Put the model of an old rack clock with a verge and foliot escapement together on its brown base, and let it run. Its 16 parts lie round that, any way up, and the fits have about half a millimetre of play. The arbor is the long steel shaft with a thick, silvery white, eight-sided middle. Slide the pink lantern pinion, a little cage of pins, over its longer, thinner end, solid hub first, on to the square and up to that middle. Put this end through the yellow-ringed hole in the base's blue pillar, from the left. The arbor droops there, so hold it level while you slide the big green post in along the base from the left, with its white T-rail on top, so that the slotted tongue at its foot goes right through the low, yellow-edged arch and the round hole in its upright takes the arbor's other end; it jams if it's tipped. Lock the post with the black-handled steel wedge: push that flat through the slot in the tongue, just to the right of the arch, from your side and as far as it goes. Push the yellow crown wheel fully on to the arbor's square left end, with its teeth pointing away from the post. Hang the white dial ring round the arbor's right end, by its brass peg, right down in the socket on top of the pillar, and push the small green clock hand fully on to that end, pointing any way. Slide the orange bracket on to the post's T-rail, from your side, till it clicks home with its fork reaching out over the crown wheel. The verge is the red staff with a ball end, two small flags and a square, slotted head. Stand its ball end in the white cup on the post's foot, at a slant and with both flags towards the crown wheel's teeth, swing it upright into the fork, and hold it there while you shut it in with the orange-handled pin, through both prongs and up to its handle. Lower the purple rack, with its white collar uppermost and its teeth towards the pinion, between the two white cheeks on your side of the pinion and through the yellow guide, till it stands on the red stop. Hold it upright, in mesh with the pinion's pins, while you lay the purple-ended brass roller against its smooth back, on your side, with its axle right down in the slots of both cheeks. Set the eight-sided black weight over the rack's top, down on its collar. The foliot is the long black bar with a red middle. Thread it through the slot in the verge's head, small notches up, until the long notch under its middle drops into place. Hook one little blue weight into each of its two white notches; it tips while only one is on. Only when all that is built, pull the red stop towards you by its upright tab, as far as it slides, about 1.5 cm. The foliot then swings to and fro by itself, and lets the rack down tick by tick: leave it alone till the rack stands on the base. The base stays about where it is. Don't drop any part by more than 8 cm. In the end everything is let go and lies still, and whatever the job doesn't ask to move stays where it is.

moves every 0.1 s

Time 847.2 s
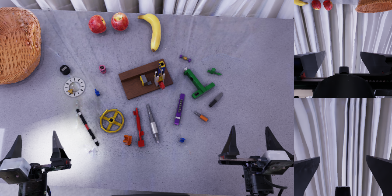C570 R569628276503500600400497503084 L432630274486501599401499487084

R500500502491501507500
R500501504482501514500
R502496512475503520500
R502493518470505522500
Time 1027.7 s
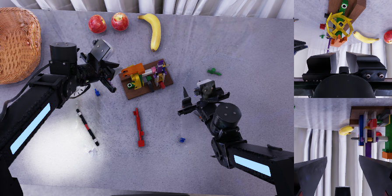C570 R541658319469533589406502466057 L480648330566557550435508576015

R545481466493503498500 L432510472478483523508
R541484460493503499500 L433518477477484524511
R538486455493503499500 L434521483476485524507
R533490450493504500500 L438529493477488522509
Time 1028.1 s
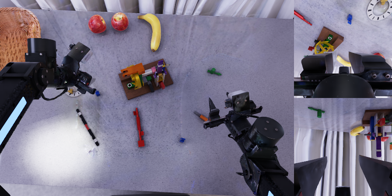C570 R561648303476539589404501474057 L453653322533586538418506556029

R528493446493504501500 L442538498476490521506
R521497448494505502500 L447544502477492519505
R515500452495504502500 L450544502478493518500
R513498463499505501500 L458543500481495515500
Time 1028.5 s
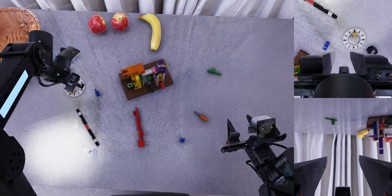C570 R571645285484542589402499482057 L433669323508599514411501545034

R512494473503506500500 L463541498484497513500
R506496486503504499500 L476534499489498508500
R500498495 L486529501494498504500
L494516501
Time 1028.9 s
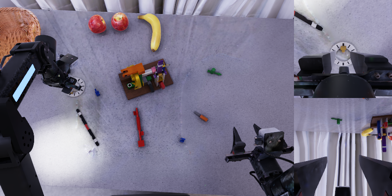C570 R573644280488540591401500487057 L425682323500600502410499543034

L498506500
hold
hold
hold
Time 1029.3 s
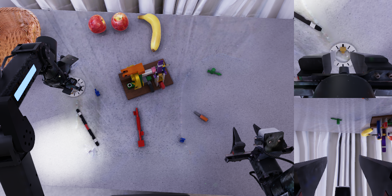C570 R573644280488540591401500487057 L425682323500600502410499543034

hold
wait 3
L500505501500501500500
L500510504501501499500
L500514503
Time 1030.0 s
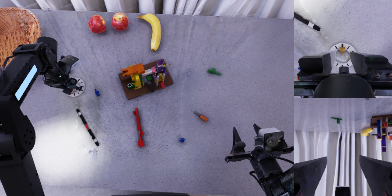C570 R573643280488540591401500487057 L425684324499600502410498543034

L500515502
L501514500
L501513499
L501509498499500499500
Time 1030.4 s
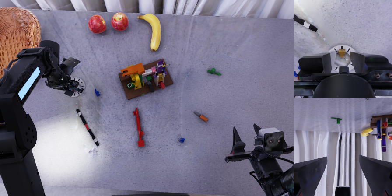C570 R573643280488540591401500487057 L425689324499600502410498543034

L501507498
L501504498499500499490
L501502499500500499490
L501502499500500499494
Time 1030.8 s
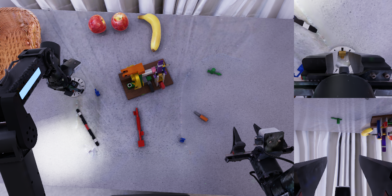C570 R573643280488540591401500487057 L425689323499600502410499543026

L501502499
hold
hold
L501500500500501500480
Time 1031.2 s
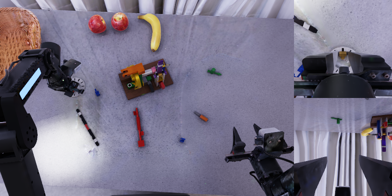C570 R573643280488540591401500487057 L425690323500600501410499543021

L501500500500501500480
L500500500500500500491
L500500500500500500491
L500500500500500500491
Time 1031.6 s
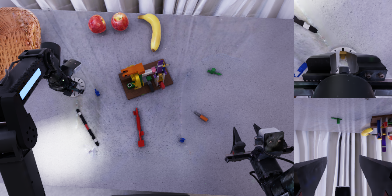C570 R573643280488540591401500487057 L425690323500600501410499543016

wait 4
R490495508498499512500 L502488496498499499490
R479490515497499523500 L504476492496497498490
R462487522492497533500 L508458487498492496490
R450487525488495538500 L512447486501486496490
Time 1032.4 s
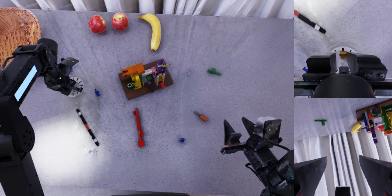C570 R563641286472542586405472484057 L427680320502600499407503538016

R441491526483495538481 L519444478502478494490
R435495525480495537481 L525447470501472492490
R432500520479495532473 L539454472499465489490
R431503517478496528482 L548459480498460488490
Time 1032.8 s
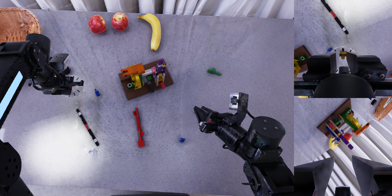C570 R537640294446546570428432489027 L438662311512599503401512503016

R435507512479496522488 L554467486496459487490
R441509509481497517500 L554470488494459486490
R454513504486497510500 L553472489492460486490
R463515501490496505500 L554472488490460486490
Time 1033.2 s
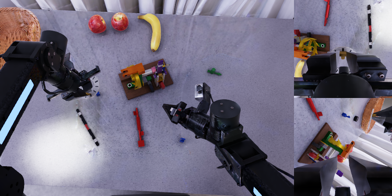C570 R515644295433550555442419502020 L460651307526596506414526456016

R481510501495498502500 L555473489487462485490
R494504501 L554475490486463485490
R500501502 L553478492484464486490
L554479494483464486490
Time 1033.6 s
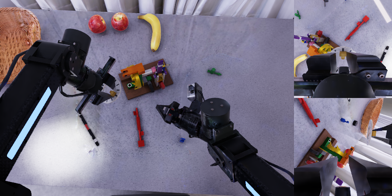C570 R512646295431550553443418503020 L482643304542591503447527419016

L554485497480466486490
R500502501 L554490499478468487490
L550503504479473490490
L546512506479477492490
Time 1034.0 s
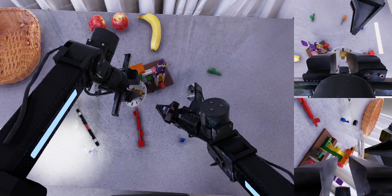C570 R512646296432550553443418504020 L500640304554584499479512403016

L532518508485484496490
L522520507490491499490
L510512505495495501490
L503504503498498500490
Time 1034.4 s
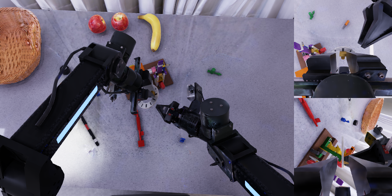C570 R512646296432550553443418504020 L510648306557582494493498400016

L500498502
hold
hold
hold
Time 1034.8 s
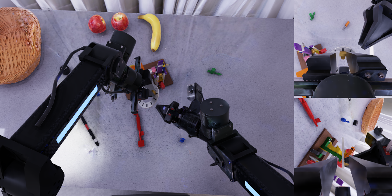C570 R512646296432550553443418504020 L510647307558581494493498400016

hold
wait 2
R498500505501501499500
R496501509502503499500
R493502510502503499500
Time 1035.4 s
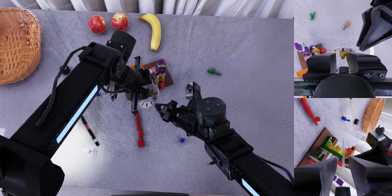C570 R511647297433551555442419504020 L510647307558581494493498400016

R492503509
R492504508500500501500
R493504506
R494503503500499500500
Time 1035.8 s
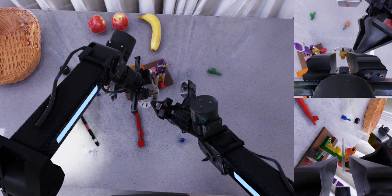C570 R508649299433551555442419504020 L510647307558582494493498400016

R495503501
R498502501500499500494
R500500501500499500494
hold
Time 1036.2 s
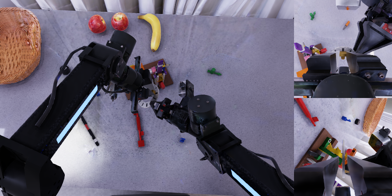C570 R507650300433551554442419504015 L510647307558582494493498400016

hold
hold
hold
R500500499499500500486
R500500500499500500486
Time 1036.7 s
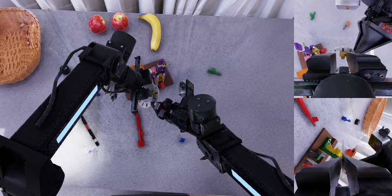C570 R507650300433551554442419504004 L510647307558582494493498400016

R500500500
hold
hold
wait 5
L500500500500500501514
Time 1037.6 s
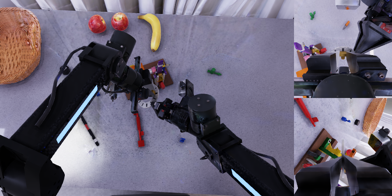C570 R507650300433551554442419504004 L510647307558582494493498400016

L500500500500500501510
L500500500500499500507
hold
hold
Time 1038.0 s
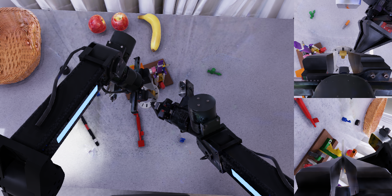C570 R507650300433552553442419505004 L510648307557582494494497400025

hold
L492489499502502500500
L484480499502504500500
R510495493500499492497 L470471507516510499500
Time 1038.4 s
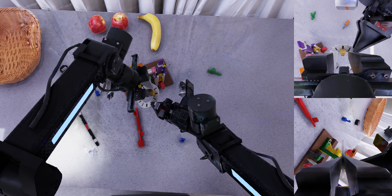C570 R507650300433551554442419505004 L508645307557582494492498400025

R520492486499498484497 L459469514530514498500
R532477489503494474497 L449471512539517501500
R539467494506491468497 L444473509543518504500
R541474513508487464497 L443477500543518508500
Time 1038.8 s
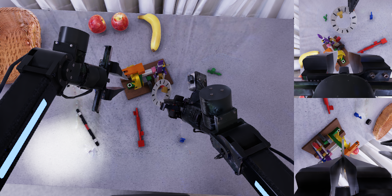C570 R517639298445564554423436497004 L489634309557580517476536410025

R539489527508485461497 L445480496542518511500
R537510541504483462497 L447484491541517515500
R534518549502483465497 L449487488541516517500
R530527553501485472497 L452492485539515521500
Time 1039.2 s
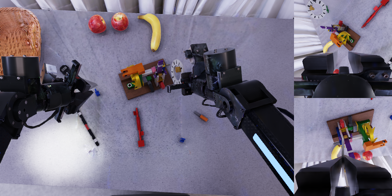C570 R531639318470580552405481475004 L465630303549573547450568446025

R526531554500487478497 L454494483539514523500
R521537553500491485497 L457498481537512527500
R518540552500494490497 L459499479536512529500
R507540539499497494497 L462503479534510532500
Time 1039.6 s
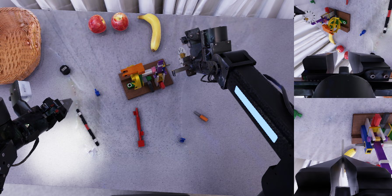C570 R539653338481585550406499465004 L448632293535563570424562482025

R497536527498500496497 L465505478532509534500
R481522506497499499497 L467509477529508536500
R469511490497497501497 L469510478527507537500
R476502489498498502497 L474513480523505535500
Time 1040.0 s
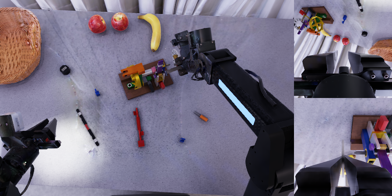C570 R533661340482586547407501463004 L436639283517550585404528503025

R490500494 L478513482520503533500
L484513485514501524500
L488512487509500517500
L494505494505500509500
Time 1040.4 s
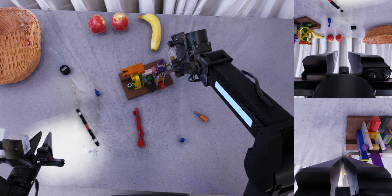C570 R531661340481586547407500463004 L430646276505542590400502505025

L499498499504501505500
L500494502503501503500
L500495502503501502500
L500495502503501502500
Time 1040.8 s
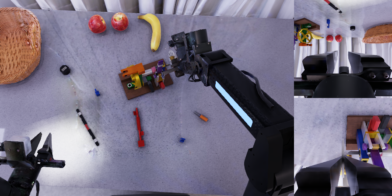C570 R531661340481586547407500463004 L429646276504542591400500505025

L500494502503501502500
L501496501
L501498500
hold
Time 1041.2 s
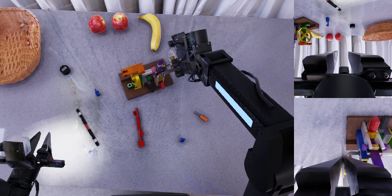C570 R531661339481586547407500463004 L429645277504540592400498506025

hold
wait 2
R497500499
R495499499
R492499498
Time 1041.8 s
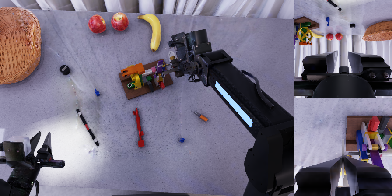C570 R531661339481587546407499464004 L429645277505540592400498506025

R491498498
R488498498
R488499497
R489499497
